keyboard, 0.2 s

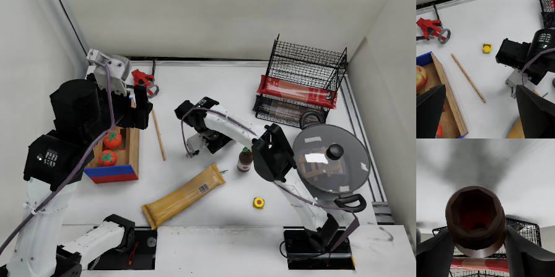R 82 898 532, 35 90 24, -52 -3 85, 50. L -173 545 409, 30 34 89, 95 -1 -32, 74. Camera 951, 1 87 49, 100 -1 0

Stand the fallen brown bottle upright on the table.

R> r12 x42
